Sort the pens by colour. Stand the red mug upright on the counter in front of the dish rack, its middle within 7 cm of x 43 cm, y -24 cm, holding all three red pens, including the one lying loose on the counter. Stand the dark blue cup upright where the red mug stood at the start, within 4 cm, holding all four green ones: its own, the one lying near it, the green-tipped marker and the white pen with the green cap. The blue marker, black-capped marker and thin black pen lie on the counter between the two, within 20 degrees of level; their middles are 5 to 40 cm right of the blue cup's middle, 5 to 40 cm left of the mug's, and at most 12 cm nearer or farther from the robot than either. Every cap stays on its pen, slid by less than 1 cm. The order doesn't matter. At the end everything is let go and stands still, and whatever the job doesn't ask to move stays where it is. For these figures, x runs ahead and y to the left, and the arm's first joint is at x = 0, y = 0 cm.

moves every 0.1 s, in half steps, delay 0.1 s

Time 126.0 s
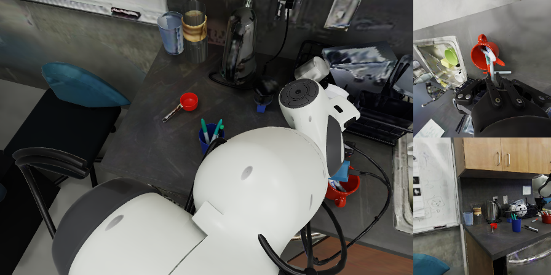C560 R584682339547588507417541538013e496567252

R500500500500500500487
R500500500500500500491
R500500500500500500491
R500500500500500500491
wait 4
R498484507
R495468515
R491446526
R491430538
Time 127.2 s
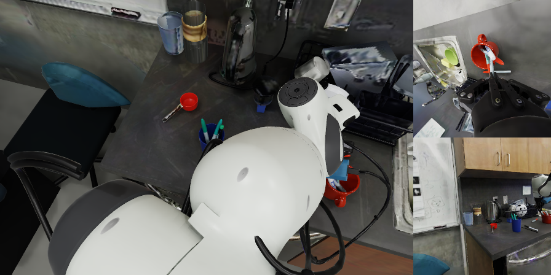C560 R583680340547588507418541539009e495567251

R490418543
R490414546
R495404539
R497396532497496503491
R499422523497496503491
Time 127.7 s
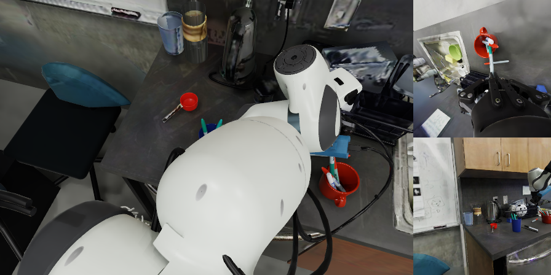C560 R580663346548587507418542540009e491567247

R502454514497496503491
R502484509497496505491
R504500507497496505491
R504502507497496505491
R505502509497496505491
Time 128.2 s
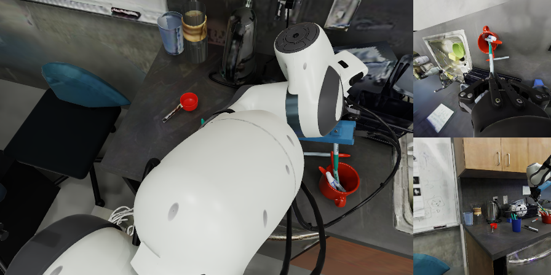C560 R580657347549587507418542539009e490567245

R505502509
R505502509
R504504507
R502502506
hold
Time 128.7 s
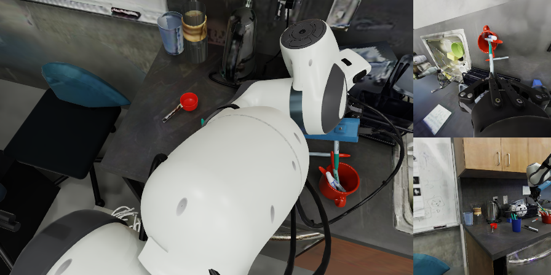C560 R581658348547588507417541537009e491567246

hold
hold
hold
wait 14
R471468507505502506491
R445432514512502511491
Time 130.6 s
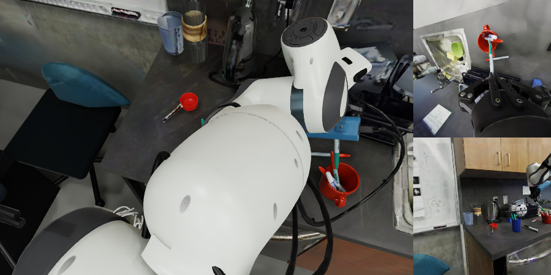C560 R581657348546588507417541538009e491567246

R424400523516502515491
R415380525517500517491
R406388527517500517491
R402402528517502517491
R403436530515502516491
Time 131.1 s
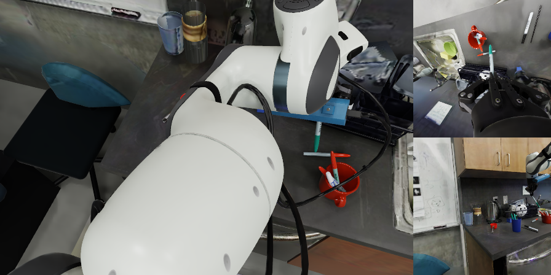C560 R565641353537592515414527543009e485568238

R408462532513502515491
R413480532512504513491
R442492525508504509491
R439496525508506509491
R433496525509506510491
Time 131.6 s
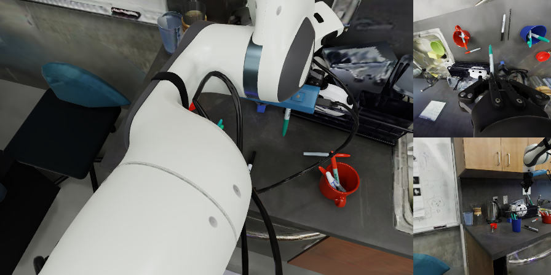C560 R548633357528593523412516544009e482570231

R419496529511506512491
R441498521507506507491
R437504519507506507491
R432512520508508509491
R425516524509508510491
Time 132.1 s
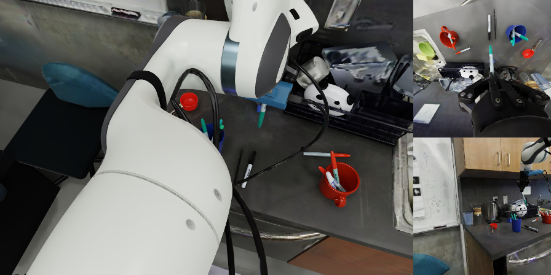C560 R534633362521594528411506546009e482570229

R422528527512508511491
R428534527514506509491
R439538525515506508491
R453536523514506506491
R463532519511506506491
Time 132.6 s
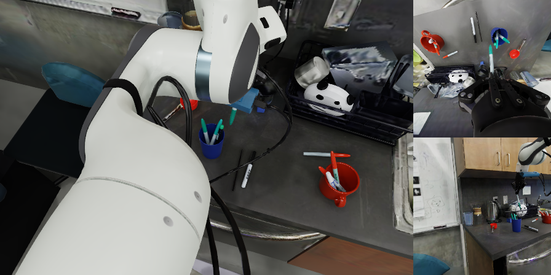C560 R520637365515593532412498547009e482571228

R472526517510506505491
R479520516508506503491
R484516515508506500491
R486516515508506500491
R486514515508506500491
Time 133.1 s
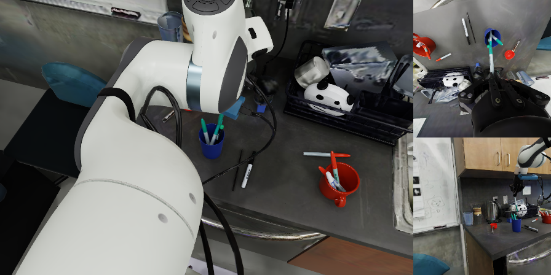C560 R514641367512593535412493547009e482571227

R486514515507504502491
R486514515507504502491
R491512514506504500491
R495508512506504500491
R499506511506504500491
